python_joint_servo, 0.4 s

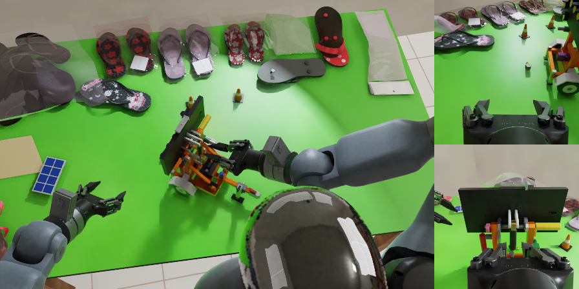R joints -140 -45 75 124 85 10 25, 443 35 183, 54 69 -48, 79 -62 0, 25. L joints 121 -12 -62 -118 -64 19 9, 417 304 112, 61 -40 -69, -53 -84 2, 76. Camera -38 104 1206, 43 -8 -90, -18 -98 0
right.servo_j([-2.446, -0.788, 1.305, 2.157, 1.487, 0.183, 0.442])
right.gripper.move(0.025)
left.servo_j([2.112, -0.209, -1.087, -2.058, -1.117, 0.336, 0.156])
left.gripper.move(0.076)

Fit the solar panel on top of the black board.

left.servo_j([2.115, -0.218, -1.177, -1.925, -1.099, 0.429, 0.292])
